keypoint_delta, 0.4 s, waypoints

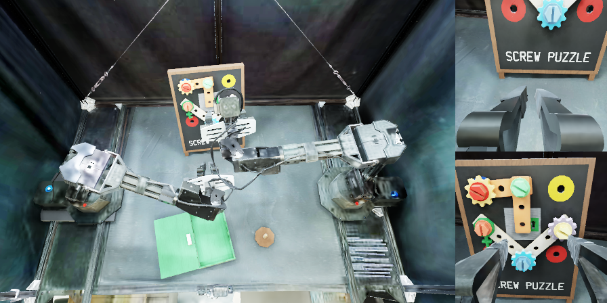R -15 644 455, -20 33 92, 98 3 20, 59. L -67 795 347, -14 58 80, 99 2 16, 7. Camera 962, 0 90 44, 100 0 0

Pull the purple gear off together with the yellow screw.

R505510510506501503506507497 L522505557492450525500450527
